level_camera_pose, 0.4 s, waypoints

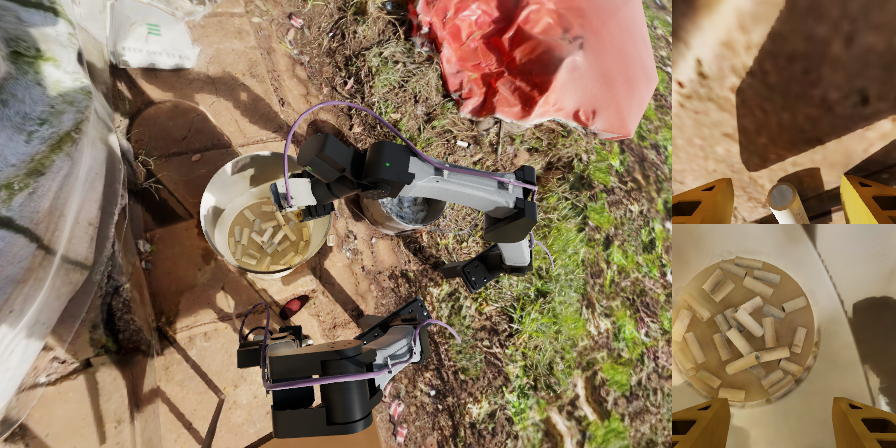R 44 568 215, -51 86 1, -32 -20 93, 47. L 74 852 -124, 18 98 -10, -1 10 99, 50. Camera 930, 23 93 28, 97 -24 0
R511642304449586501468480593047 L519713219518598490499510599050

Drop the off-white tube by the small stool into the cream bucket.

R517624308442581512492480598048 L525713219528596492499508600049
